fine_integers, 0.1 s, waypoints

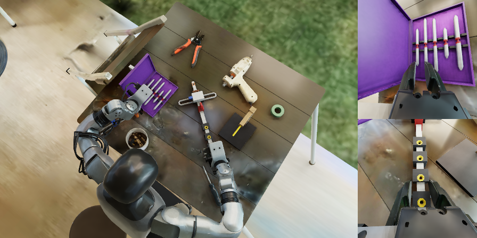R 319 -100 15, 43 56 -70, 78 -62 -2, 33. L 319 269 30, 62 23 -75, -4 -95 -32, 17. Camera 51 -151 1237, 23 19 -96, 61 -79 -1
31867,-9984,1549,-23602,-11223,-9727,3253,31861,26867,3037,-26828,2128,-9197,1702

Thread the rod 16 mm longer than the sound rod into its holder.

31834,-9965,1527,-23565,-11233,-9780,3246,32141,27303,3351,-26664,1896,-9392,1616
